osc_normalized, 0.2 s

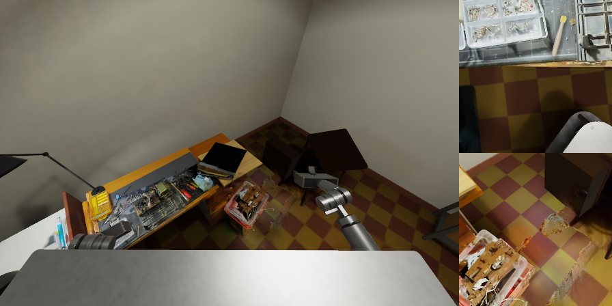R 547 -389 291, 77 1 -64, 0 -100 -3, 82. L 278 494 190, 33 24 -91, 59 -81 -1, 82. Base. Camera 72 0 951, 69 -1 -73, 0 -100 1

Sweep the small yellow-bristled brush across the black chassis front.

[0.000, 0.000, 0.000, 0.000, 0.000, 0.000, -1.00, 0.000, 0.000, 0.000, 0.000, 0.000, 0.000, -1.00, 0.061, 0.001, -0.028]
